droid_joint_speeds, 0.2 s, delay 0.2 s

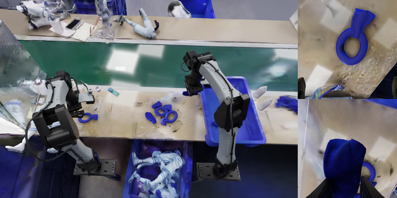R joints 21 123 121 -89 1 94, 380 -170 162, -2 -3 -100, -96 -28 2, 33. L joints 23 97 75 -67 0 89, 280 430 114, 0 1 -100, -91 -40 -1, 97. Camera -107 48 922, 50 1 -87, 3 -100 1

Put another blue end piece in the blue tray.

[-0.29, -0.02, 0.00, -0.01, 0.00, -0.09, 1.00, 0.00, 0.00, 0.00, 0.00, 0.00, 0.00, 0.01]
